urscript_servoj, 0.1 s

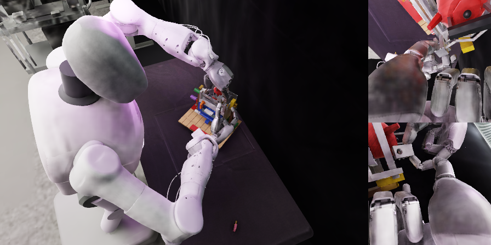R joints 63 -45 4 95 2 -27 29, 523 -44 241, 39 85 35, -79 11 60, 67, tips -61 -55 199, -57 -135 199, -27 -77 96, -7 -80 91, 11 -88 81. L joints 115 -27 -26 79 -97 6 20, 528 5 253, 13 -8 -99, 64 -76 14, 18, tips -46 81 191, -46 108 192, -27 77 97, -6 80 92, 12 87 83. Camera 120 -559 1063, 22 52 -83, 92 -40 -1
servoj([1.0945, -0.7782, 0.0785, 1.6541, 0.0345, -0.4743, 0.5119]) # right
rq_move(74) # right
set_thumb([-0.061, -0.055, 0.199]) # right
set_index([-0.057, -0.135, 0.199]) # right
set_middle([-0.027, -0.077, 0.096]) # right
set_ring([-0.007, -0.080, 0.091]) # right
set_little([0.011, -0.088, 0.081]) # right
servoj([2.0017, -0.4735, -0.4496, 1.3734, -1.6924, 0.1038, 0.3482]) # left
rq_move(207) # left
set_thumb([-0.046, 0.081, 0.191]) # left
set_index([-0.046, 0.108, 0.192]) # left
set_middle([-0.027, 0.077, 0.097]) # left
set_ring([-0.006, 0.080, 0.092]) # left
set_little([0.012, 0.087, 0.083]) # left

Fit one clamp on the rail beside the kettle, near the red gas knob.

servoj([1.0872, -0.7778, 0.0882, 1.6542, 0.0269, -0.4746, 0.5065]) # right
rq_move(66) # right
set_index([-0.057, -0.134, 0.199]) # right
set_middle([-0.027, -0.077, 0.097]) # right
servoj([2.0038, -0.4644, -0.4507, 1.3637, -1.6919, 0.1137, 0.3524]) # left
rq_move(253) # left
set_index([-0.046, 0.109, 0.192]) # left
